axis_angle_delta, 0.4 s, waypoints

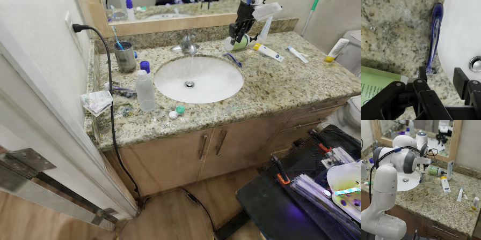R 679 -70 98, 9 1 -100, -7 100 0, 38. Camera 144 570 509, 51 -34 -79, -52 -86 3

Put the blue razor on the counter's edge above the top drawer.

position: -0.5 -0.3 -8.4; rotation: -0.03 0.09 -1.00 4.7; gripper: 3.8
